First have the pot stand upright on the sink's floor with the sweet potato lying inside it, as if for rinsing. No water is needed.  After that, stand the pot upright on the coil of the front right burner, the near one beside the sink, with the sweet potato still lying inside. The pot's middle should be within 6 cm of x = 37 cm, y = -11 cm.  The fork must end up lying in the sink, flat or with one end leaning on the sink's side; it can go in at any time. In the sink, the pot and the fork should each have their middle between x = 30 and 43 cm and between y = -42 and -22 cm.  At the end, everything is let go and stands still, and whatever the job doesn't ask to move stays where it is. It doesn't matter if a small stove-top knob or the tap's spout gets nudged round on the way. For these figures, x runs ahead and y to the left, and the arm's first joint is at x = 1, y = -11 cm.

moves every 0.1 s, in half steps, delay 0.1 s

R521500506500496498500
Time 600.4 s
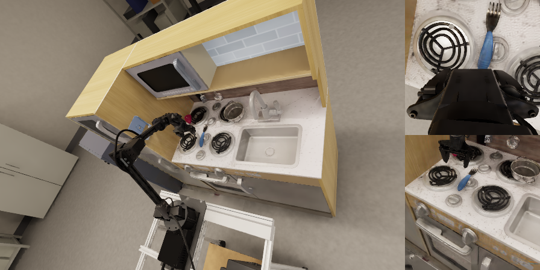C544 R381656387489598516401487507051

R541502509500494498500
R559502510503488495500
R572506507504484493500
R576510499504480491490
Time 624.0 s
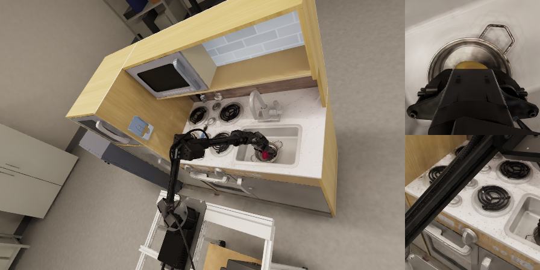C544 R457693357510599511423501564047

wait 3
R496478499496502501500
R494456499492504500500
R479440512486506499488
R472426529482508496488
R464454537484504497482
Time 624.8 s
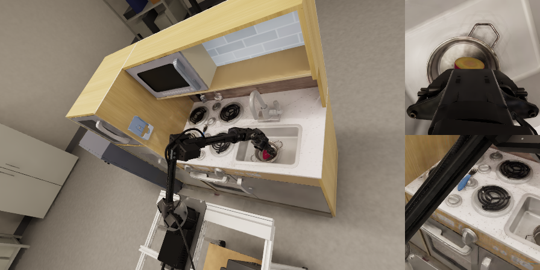C544 R457684355510599500430507571036

R460482547488498498487
R463498541490498500493
R471498531492500500500
R478510518494500501500
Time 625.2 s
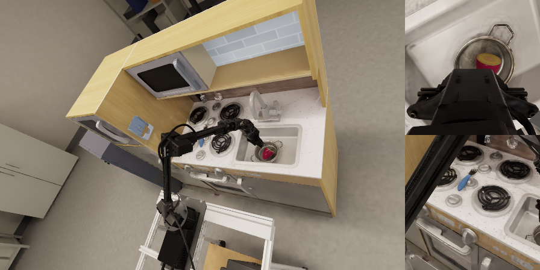C544 R451681363512599495432512572024

R486516509494498501500
R489516506494498501500
R489516506
R489514506496500501500
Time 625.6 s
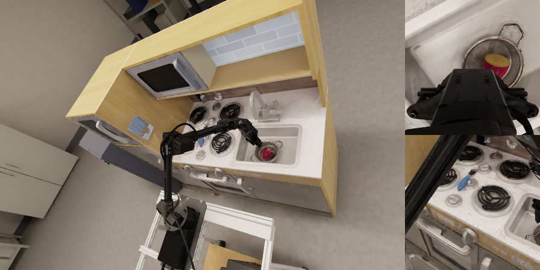C544 R450684364512599492432514572024

R489514506
R491512506496500501500
R493506505
R494502501
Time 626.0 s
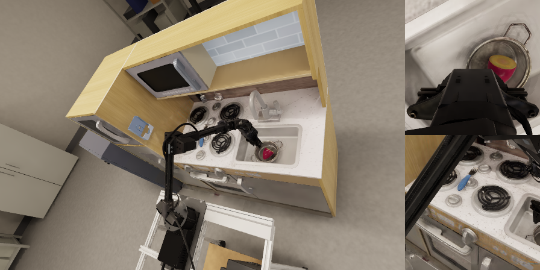C544 R449686365512599491432514572024

R494500501
R494500501
R496500501
hold
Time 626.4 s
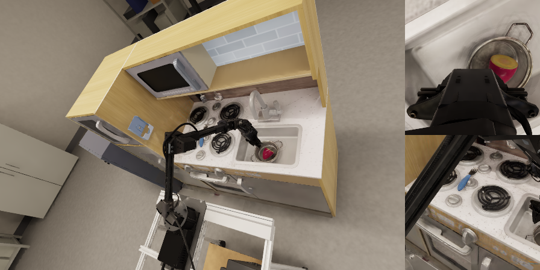C544 R449686365511599491432515572024

hold
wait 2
R501514496
R503528495
R504534493
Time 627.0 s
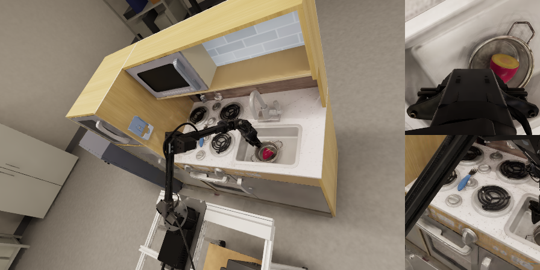C544 R448689364511599489431515571024

R505532495
R509522498
R506516499
R506508499502500498476
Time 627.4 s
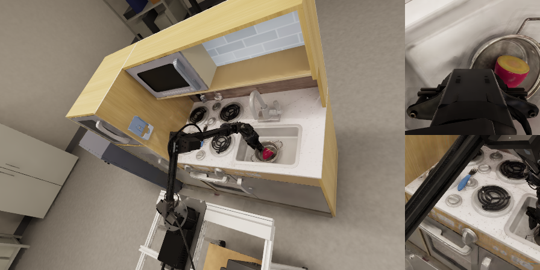C544 R448694364510599489431515571024

R506502499502502498476
R506500501502500498489
R504502501502500498492
R504502501502500498493
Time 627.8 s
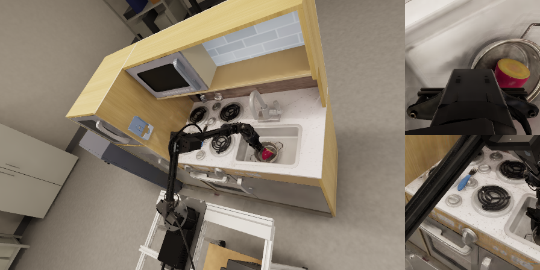C544 R448694364511599489431516570008

R504502501500500500493
R502490502
R500478500
R500458502
R498442502
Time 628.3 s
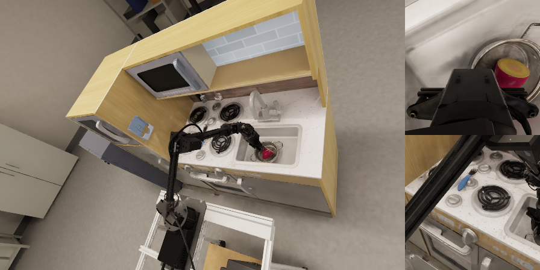C544 R448692364511599489431516571008

R502454502
R502476502
R500492498
R498492500
